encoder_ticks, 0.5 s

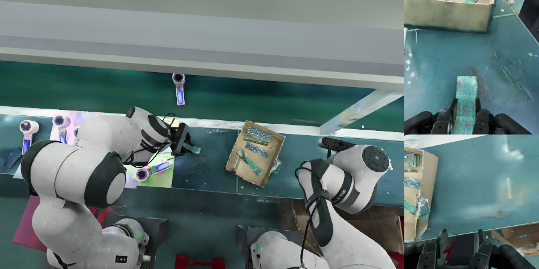R joints -24 -33 5 -166 4 132 -13, 304 -411 203, 0 0 -100, -18 -98 0, 48. L joints -1 25 -14 -139 -66 143 151, 397 77 20, -15 -62 -77, -97 25 -1, 28. Camera 170 4 1181, 25 2 -97, 8 -100 0
1776,1671,2105,165,2090,3549,1904,48,2037,2329,1884,469,1299,3672,3761,28

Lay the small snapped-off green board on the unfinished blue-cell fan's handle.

1776,1671,2105,165,2091,3549,1904,48,2037,2329,1882,468,1305,3674,3756,5
